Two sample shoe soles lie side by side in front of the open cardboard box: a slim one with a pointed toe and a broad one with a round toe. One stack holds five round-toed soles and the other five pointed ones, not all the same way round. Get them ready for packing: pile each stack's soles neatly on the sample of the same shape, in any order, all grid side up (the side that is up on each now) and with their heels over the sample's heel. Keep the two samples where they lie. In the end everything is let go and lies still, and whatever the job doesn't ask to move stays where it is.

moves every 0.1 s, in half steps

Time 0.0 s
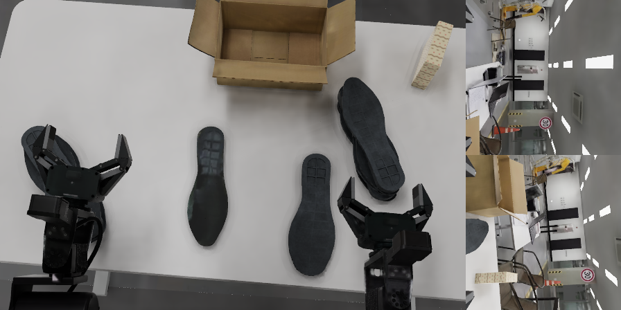C568 R564725336506503600599510493107e556714195 L445704351514479597599500486107e438715211

R504506502490494499473 L492514496490492501472
R510514505482490499473 L484526495480484503473
R519512509476486497479e581492507 L479534491474480502479e473492478
R519514511472484496494e599488518 L477536489470478500495e469492482
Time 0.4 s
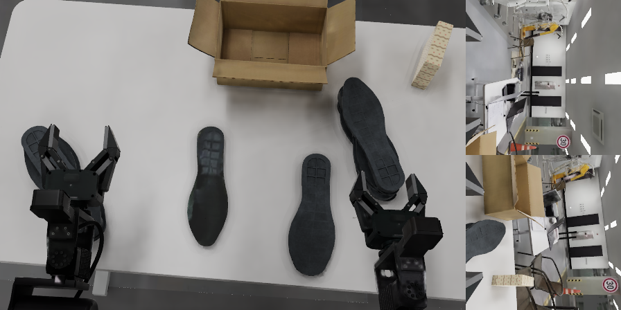C568 R566730337499519598600509500080e565713196 L440710350501494600600499499080e436714208

R519512511471482490500 L481538487468480502500
R515514511471482492500 L481536487470480500500
R519512513472484494500 L475536489470478496500e492500506
R523510515471484492500e563482550 L475536489470476494500e485502517
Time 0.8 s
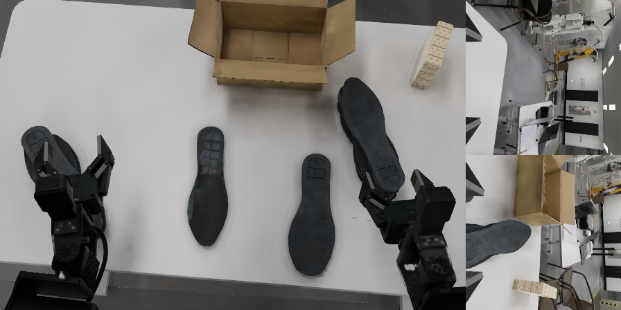C568 R569735338488541590599506511079e579710203 L435720347485518597599499516080e435714208

R523510515471484490500e563478556 L477532491470478496500
R523512515471484490500 L479534491470478494500
R517516515471484490500 L474532494471476492500e514510537
R519516515471484488500 L472532494473476490500e507508544
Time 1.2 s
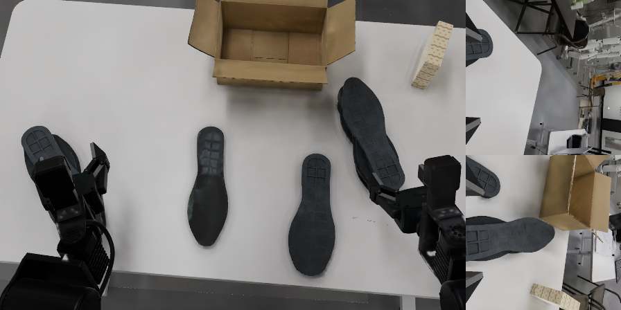C568 R572739339482561577598502521079e589705214 L430728345471541586595500532080e438715214

R517512513475486489500 L470530494473476492500
R517508513479488491500 L474532494473476490500
R509504510488494495500 L484518499484486493500e490504535
R504498506 L482514501488488493500e492502529
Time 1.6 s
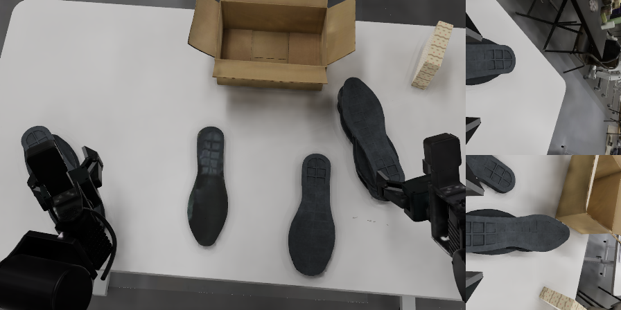C568 R575741341480570568596500527079e594701223 L427734343464555575590500544080e439716221

L480520495486486493500
L484520497486486493500
L488516499490490493500
L488512499492492494500e485500519
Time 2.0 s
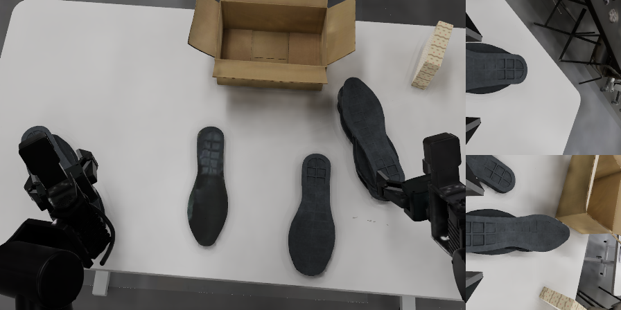C568 R575741341480571568596500527079e594701224 L424738342461564566586500552080e440716227

L488512497492492494500e483500515
L488510499492492496500
L490510499492492496500
L492512498494492494500e485498515
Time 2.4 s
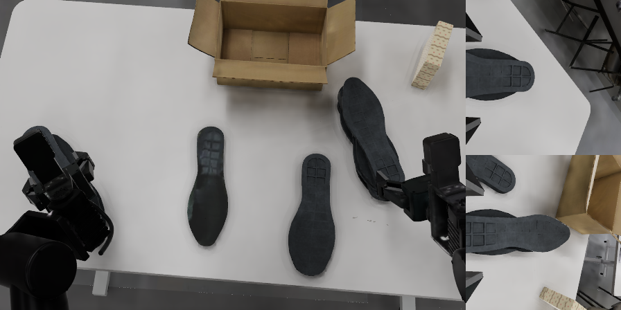C568 R575741341480571568596500527079e594701224 L422740341459569559583500556080e439716230

L494506500496496496500e478498507
L494502500
hold
hold
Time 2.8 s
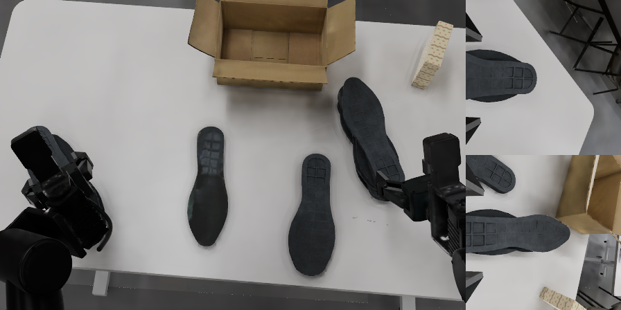C568 R575741341480571568596500527079e594701224 L421741341459571558582500557080e437716231

hold
R497516512504498500500
R493532524506498502500
R494550526506498502500
R492556527506498502500
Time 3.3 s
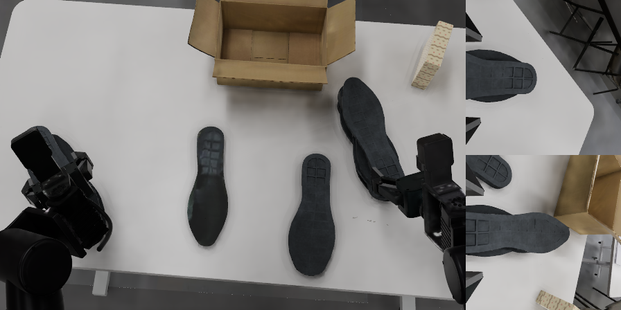C568 R574746345479568571596500528079e593702224 L421741341459571558582500557080e437716231

R495554514
R496546504
R500530502
R498524502
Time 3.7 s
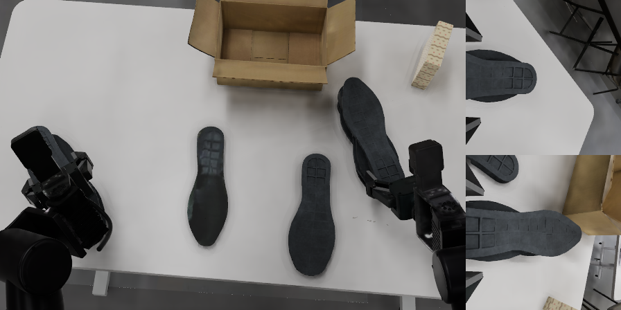C568 R574756347479567571596500529079e591703225 L421741341459571558582500557080e437716231

R498512502
R498506500
R500498502502500500460
R500498502502500500460
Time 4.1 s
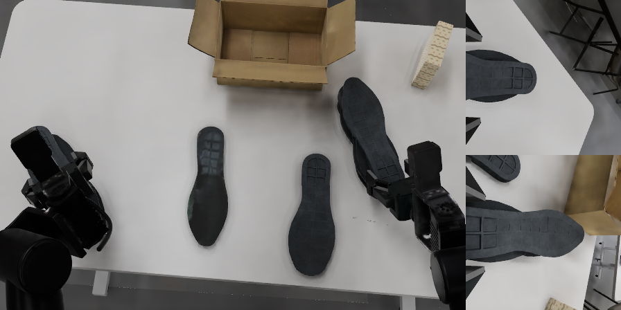C568 R574757347479567571596500529062e590703225 L421741341459571558582500557080e437716231

R500498500502500500460
R500498500502500500473
R500498500500500500473
R500498500500500500473
